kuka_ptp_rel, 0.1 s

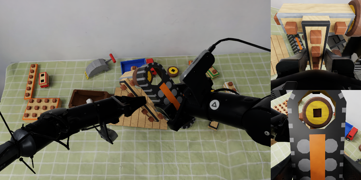R joints 36 66 -57 16 34 -18, 257 -57 293, 52 61 -60, 77 -64 2, 63. L joints -24 81 -39 67 -39 80, 288 17 223, 44 -84 -31, -46 -51 73, 31. Camera 13 -3 711, 54 5 -84, 1 -100 -5

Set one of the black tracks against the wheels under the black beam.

R: PTP_REL {A1 0.15, A2 0.37, A3 0.00, A4 -0.02, A5 -0.35, A6 0.35}
R: GRIP(49.7)
L: GRIP(17.7)
